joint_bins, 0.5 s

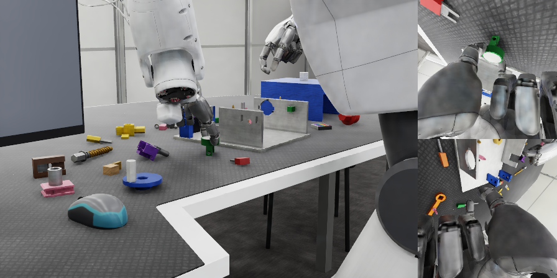R joints 125 -63 -51 108 -40 -2 -25, 435 -215 160, -11 51 -85, -84 41 36, 21, tips -50 -82 194, -47 -109 194, -28 -79 94, -8 -80 88, 11 -86 81. L joints 108 -47 -66 103 -87 -35 -3, 337 141 32, -14 -32 -94, 91 -40 0, 37, tips -51 76 191, -51 126 193, -26 85 90, -5 87 85, 13 92 75. Camera -397 926 251, 67 -72 -20, -73 -68 0

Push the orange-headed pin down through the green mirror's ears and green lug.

118 134 118 144 128 72 108 61 128 128 128 128 128 128 128 128 128 128 128 128 128 128 128 128 128 128 128 128 128 128 64 128 128 128 128 128 128 128 128 128 128 128 128 128 128 128
